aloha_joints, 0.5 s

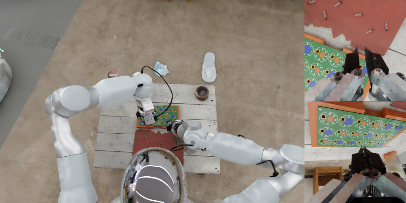R joints 14 38 -67 119 -70 17 -44, 482 -49 409, 55 37 -75, -38 91 17, 2. L joints -53 -76 107 -81 -31 -24 58, 457 47 407, -19 -8 -98, -36 93 -1, 10. Camera -29 -4 1602, 46 3 -89, 5 -100 -1
[-0.921, -1.322, 1.864, -1.407, -0.543, -0.413, 1.011, 0.10, 0.238, 0.661, -1.170, 2.075, -1.227, 0.288, -0.769, 0.03]

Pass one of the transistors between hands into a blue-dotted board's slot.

[-0.934, -1.290, 1.832, -1.622, -0.147, -0.394, 0.877, 0.09, 0.279, 0.789, -1.043, 1.814, -0.778, 0.403, -0.987, 0.00]
